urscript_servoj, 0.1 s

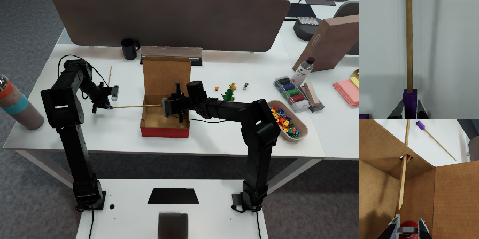R joints 32 111 67 11 -27 -74, 401 40 102, 39 79 -48, 69 11 72, 18. L joints 10 124 104 -73 20 102, 408 313 54, -1 -34 -94, -100 2 0, 11. Camera -182 -1 871, 54 -2 -84, 0 -100 3
servoj([0.5649, 1.9346, 1.1648, 0.1911, -0.4674, -1.2845]) # right
rq_move(203) # right
servoj([0.1779, 2.1616, 1.8137, -1.2671, 0.3550, 1.7883]) # left
rq_move(223) # left

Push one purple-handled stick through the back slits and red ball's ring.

servoj([0.5776, 1.9610, 1.1656, 0.2209, -0.4472, -1.2701]) # right
rq_move(220) # right
rq_move(255) # left
